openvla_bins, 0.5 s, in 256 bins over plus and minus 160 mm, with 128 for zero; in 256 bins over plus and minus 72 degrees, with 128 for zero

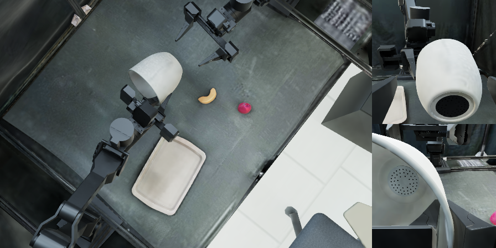R -51 -77 1232, 65 -70 30, 74 67 -5, 4. L 12 -192 1199, -74 67 -9, -68 -73 7, 86. Camera 1410, 0 -10 -99

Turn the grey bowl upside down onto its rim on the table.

134 135 110 150 152 125 0 127 127 128 127 128 128 255
